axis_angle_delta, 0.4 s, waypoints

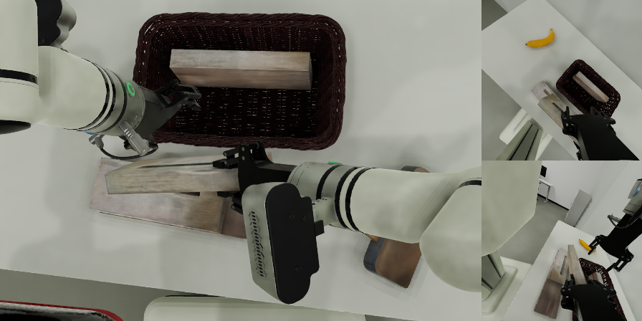R 251 -68 203, 21 73 -65, 91 10 40, 28. L 314 -2 232, 17 -5 -98, 61 -78 14, 59. Camera 134 -200 850, 21 17 -96, 3 -98 -17

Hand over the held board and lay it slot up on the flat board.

right position: -1.0 0.6 -2.0; rotation: 0.58 -0.79 0.18 15.0; gripper: 0.0
left position: 2.0 -0.4 -1.5; rotation: 0.06 -0.26 -0.96 26.3; gripper: 5.9
